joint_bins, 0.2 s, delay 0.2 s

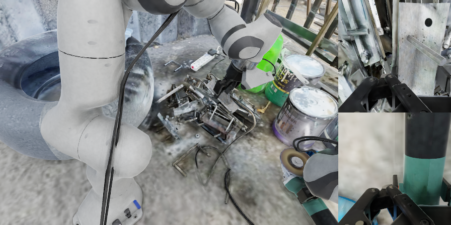R joints 24 2 -3 -160 8 166 -41, 365 -166 44, 4 6 -100, -80 61 0, 58. L joints 15 19 -26 -120 29 126 -103, 540 261 108, -9 27 -96, -94 28 17, 57. Camera -117 5 717, 53 43 -73, 63 -77 0

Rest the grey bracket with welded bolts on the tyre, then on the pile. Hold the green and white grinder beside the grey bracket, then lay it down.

128 128 128 128 128 128 128 51 128 128 128 128 128 128 128 50
